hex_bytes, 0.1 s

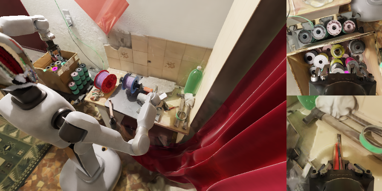R 228 1049 672, 54 81 23, 34 3 -94, 25. L -738 758 1008, -4 100 2, -56 0 -83, 45. Camera 1062, 0 79 62, 100 0 0

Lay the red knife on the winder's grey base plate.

800800800805807801FFF8008008008008008008A3
